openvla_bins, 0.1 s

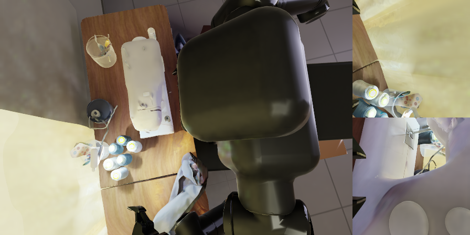R 5 -181 869, -84 39 36, -38 -92 12, 55. L -181 360 625, -80 -9 60, 22 -96 15, 107. Camera 942, 0 -15 -99

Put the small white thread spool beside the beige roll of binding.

132 149 121 127 129 124 132 128 128 128 128 128 128 255
